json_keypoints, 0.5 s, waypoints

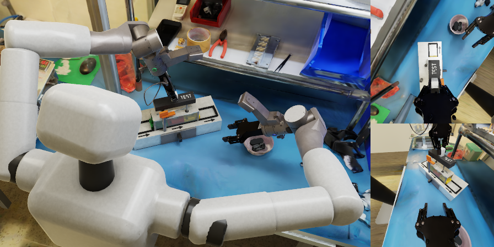R 443 -206 131, 6 79 -61, 100 -7 0, 50. L 490 8 198, 17 -25 -95, -83 -56 0, 22. Camera -310 -292 1108, 60 19 -78, 31 -95 0
{"right": {"points": [436.6, -300.5, 204.2, 408.6, -203.6, 130.6, 478.1, -208.3, 130.9]}, "left": {"points": [469.9, 38.8, 312.7, 472.4, -3.4, 198.5, 507.2, 20.1, 198.3]}}

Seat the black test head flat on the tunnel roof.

{"right": {"points": [436.5, -300.6, 204.4, 408.5, -203.6, 130.8, 478.0, -208.3, 131.1]}, "left": {"points": [470.0, 38.9, 285.8, 477.9, 0.1, 171.6, 502.1, 16.4, 171.5]}}
